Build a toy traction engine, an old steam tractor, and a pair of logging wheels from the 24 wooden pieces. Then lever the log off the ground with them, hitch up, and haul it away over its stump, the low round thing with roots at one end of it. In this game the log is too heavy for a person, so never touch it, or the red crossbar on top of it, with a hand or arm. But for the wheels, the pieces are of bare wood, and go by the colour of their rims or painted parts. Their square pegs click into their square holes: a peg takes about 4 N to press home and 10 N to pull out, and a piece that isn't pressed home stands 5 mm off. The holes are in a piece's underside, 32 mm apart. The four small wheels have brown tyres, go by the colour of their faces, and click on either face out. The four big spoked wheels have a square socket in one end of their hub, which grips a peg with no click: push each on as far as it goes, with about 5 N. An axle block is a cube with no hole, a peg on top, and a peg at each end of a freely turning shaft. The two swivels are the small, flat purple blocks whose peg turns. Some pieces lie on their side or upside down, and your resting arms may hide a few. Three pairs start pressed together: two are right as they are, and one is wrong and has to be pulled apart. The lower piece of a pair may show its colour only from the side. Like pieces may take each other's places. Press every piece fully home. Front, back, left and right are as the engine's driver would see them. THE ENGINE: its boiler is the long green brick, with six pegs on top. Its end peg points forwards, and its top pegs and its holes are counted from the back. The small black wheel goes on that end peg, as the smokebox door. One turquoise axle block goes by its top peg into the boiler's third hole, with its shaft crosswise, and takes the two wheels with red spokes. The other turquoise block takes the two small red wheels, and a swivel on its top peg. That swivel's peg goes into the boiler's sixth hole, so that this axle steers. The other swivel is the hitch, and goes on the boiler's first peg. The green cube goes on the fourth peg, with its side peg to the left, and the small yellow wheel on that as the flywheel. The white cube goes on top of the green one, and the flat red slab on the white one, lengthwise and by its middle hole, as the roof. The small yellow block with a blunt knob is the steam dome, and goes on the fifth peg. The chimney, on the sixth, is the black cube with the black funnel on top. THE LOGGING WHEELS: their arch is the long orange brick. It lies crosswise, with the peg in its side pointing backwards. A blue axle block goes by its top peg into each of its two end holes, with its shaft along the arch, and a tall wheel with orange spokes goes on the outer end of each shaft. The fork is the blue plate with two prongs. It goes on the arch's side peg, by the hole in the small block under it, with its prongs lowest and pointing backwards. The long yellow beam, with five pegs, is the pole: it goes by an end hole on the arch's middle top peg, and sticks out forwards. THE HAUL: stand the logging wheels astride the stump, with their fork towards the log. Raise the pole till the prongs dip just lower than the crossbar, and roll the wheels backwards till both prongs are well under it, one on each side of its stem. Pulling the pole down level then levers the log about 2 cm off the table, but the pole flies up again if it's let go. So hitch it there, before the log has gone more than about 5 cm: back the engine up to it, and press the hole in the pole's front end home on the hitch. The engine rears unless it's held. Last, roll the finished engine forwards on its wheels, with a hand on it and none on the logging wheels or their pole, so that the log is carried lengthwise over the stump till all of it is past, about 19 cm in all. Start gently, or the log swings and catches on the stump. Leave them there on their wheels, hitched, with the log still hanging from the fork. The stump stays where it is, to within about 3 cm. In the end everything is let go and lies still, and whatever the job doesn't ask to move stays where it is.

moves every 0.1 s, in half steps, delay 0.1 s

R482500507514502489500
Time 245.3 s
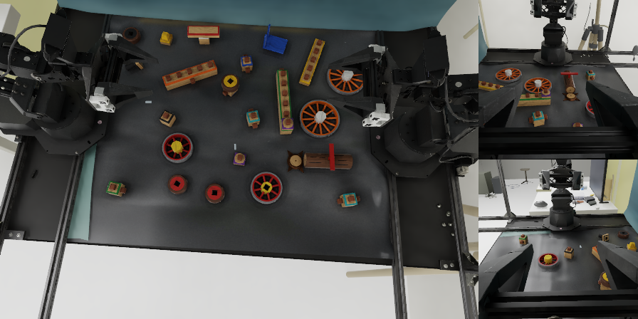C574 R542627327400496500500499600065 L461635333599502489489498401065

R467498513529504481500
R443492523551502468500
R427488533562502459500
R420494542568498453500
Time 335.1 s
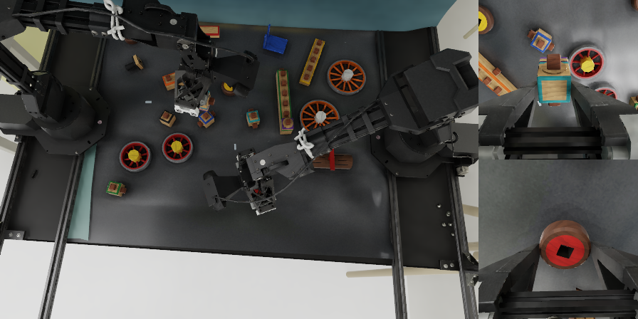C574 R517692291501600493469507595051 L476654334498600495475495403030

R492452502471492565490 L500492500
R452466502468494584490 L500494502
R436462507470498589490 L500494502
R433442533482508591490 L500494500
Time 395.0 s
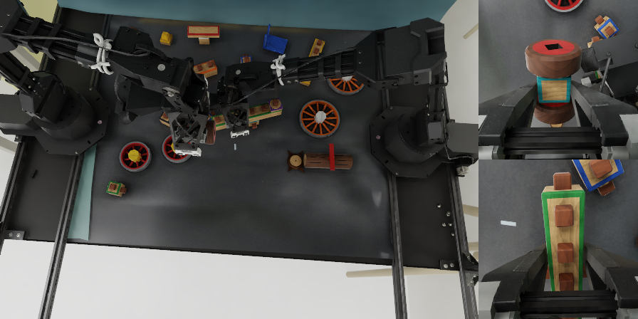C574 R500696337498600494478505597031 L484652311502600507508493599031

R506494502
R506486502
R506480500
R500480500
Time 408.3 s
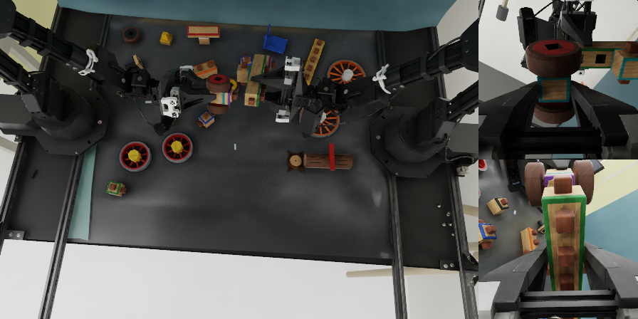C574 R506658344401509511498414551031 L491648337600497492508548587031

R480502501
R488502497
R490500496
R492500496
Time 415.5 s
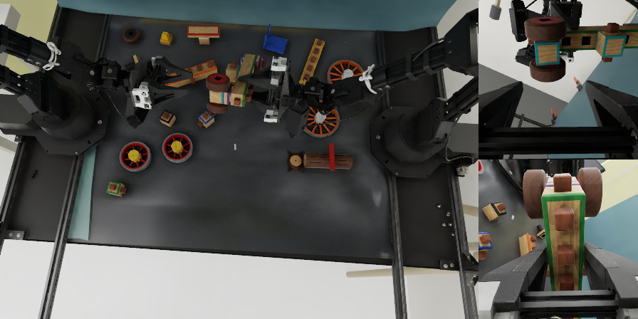C574 R500659344401509510498413550031 L474648347600507503494545589064

L488554647504448548500
L491552649500450546500
L489546649498450546500
L474550647492450548500
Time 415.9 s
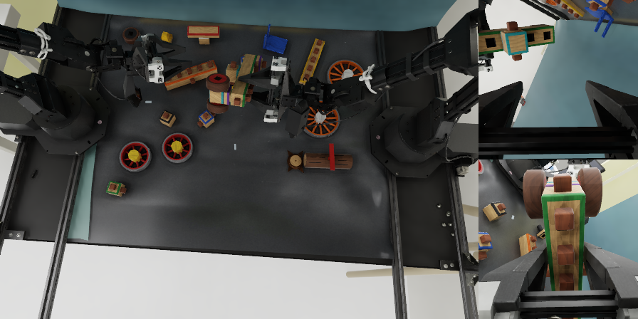C574 R500659344401509510498413550031 L472659373587536533455536582064

L462554640486452551500
L442556635478452553500
L428554627474452553500
L409546616470452553500
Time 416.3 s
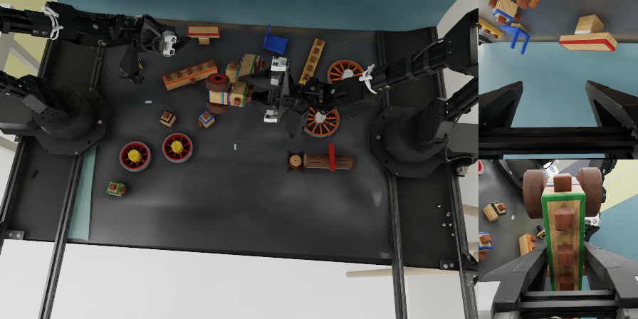C574 R500659344401509510498413550031 L463671397559565549424524560064

L395540607466450552500
L384534583454452550500
L377524565448454546500
L376512538440456539500
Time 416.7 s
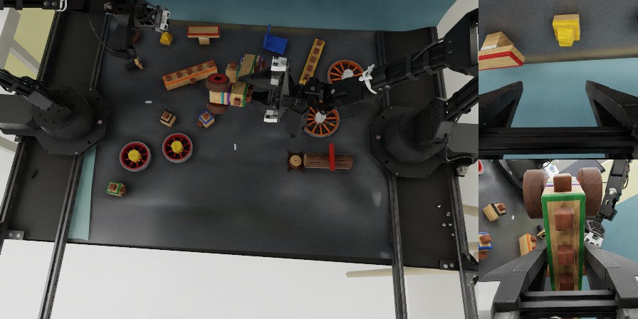C574 R500659344401509510498413550031 L442679413520589541405507532064

L377504519435458535500
L396514507439466525500
L414528498445472518500
L450542496466484509500
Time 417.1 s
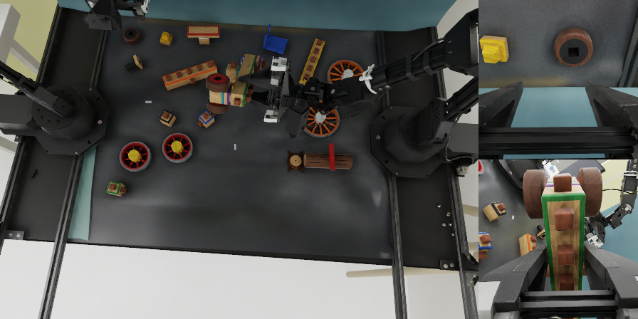C574 R500659344401509510498413550031 L422685415497600507400497509064

L478548501484492505500
L498532504
L500516500
L498506498
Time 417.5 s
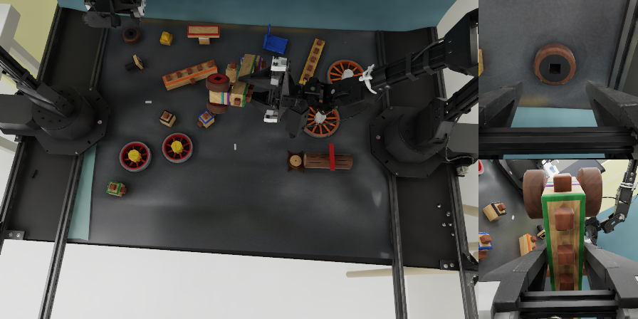C574 R500659344401509510498413550031 L419691415495600501400495506064

hold
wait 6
R494516498489500486490 L498520496500504500500
R486528497477502475490 L498544492498506500500
R486538491462506460490 L498552494
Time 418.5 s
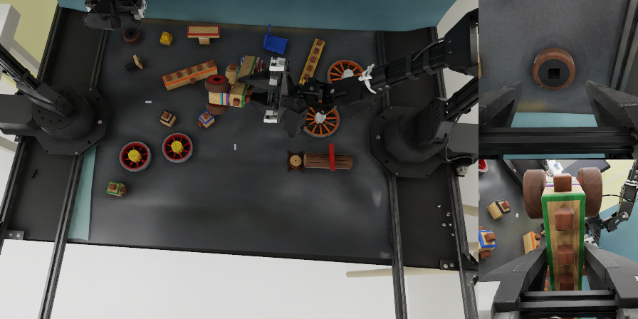C574 R499663344402517510491417556031 L419695414495600500400495508064

R487536487452508450490 L498550498
R503534482447514444490 L498540498
R515534479449518442490 L498530498
R535530474451522440490 L498518500
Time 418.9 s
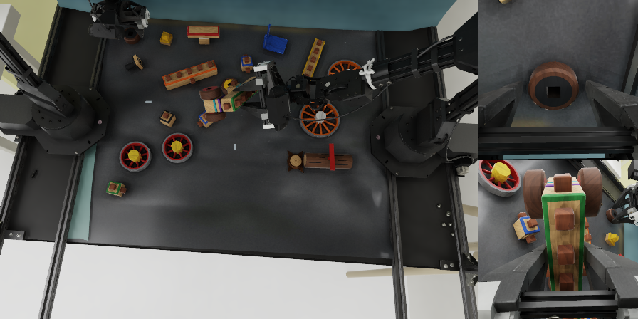C574 R499673341415552506473446579031 L419702414495600500400495508064

R545524472453524440490 L498510500
R561518471457530438490 L498504500
R573514471463534438490
R585508470469536437490 L498502498500500500460
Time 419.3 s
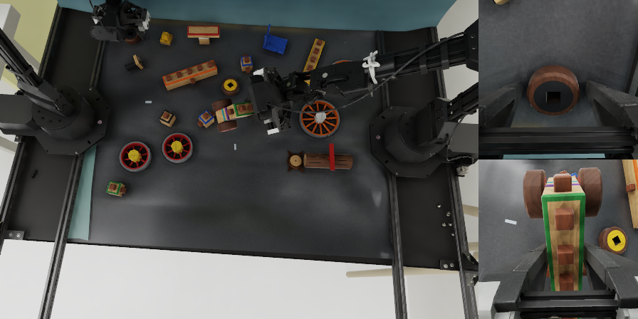C574 R510680335443582500475483595031 L419703414495600500400495508064

R591502470473536437490 L498502498500500500460
R597492474479538437490 L498500500500500500460
R597484478483538439490 L500500500500500500460
R577478481490530450490 L500496504502500500460
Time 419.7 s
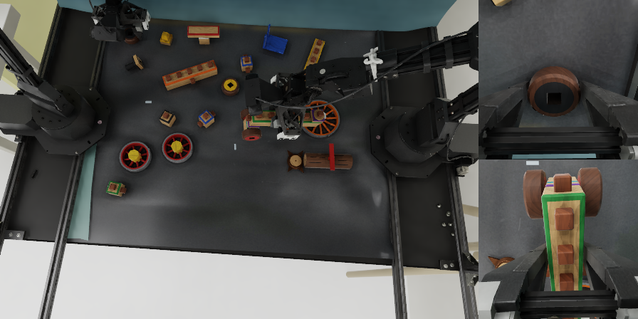C574 R528681330479598496498504600031 L419703413495600499400495509050

R561478487494522462490 L502492506502500500460
R534484493499510480490 L504466502
R514490495500504492490 L506440496
R504492498 L518424455502500500490
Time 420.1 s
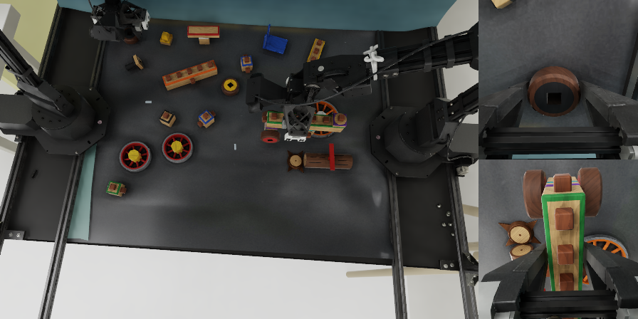C574 R535679328495600495509506599031 L418700412495600498400495508050

R502494500 L528422417500502500490
R500494500 L549434390504504496490
R500494500 L561442385508504490490
R500494500 L584434452519504475490
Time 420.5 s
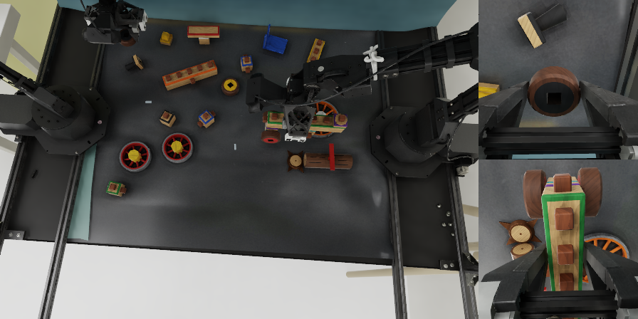C574 R535679328495600495509506599031 L424688397497600501400497507050

R502494500 L603424519526504465490
R500494500 L609414569532500461490
R500496502 L616404589534500458490
L627402572536502454490
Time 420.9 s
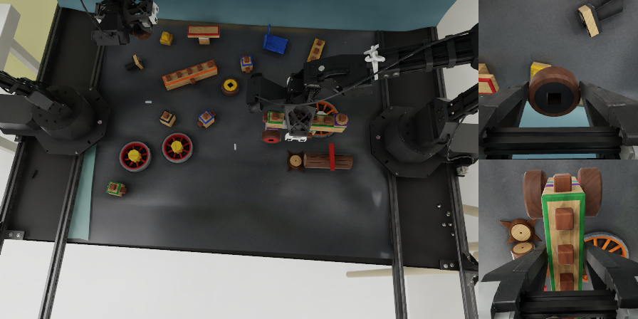C574 R535678328495600495509506599031 L440674404517597517402516509050

L636404552536504452490
L648414505534506448490
L653424469530506445490
L643438426520510443490
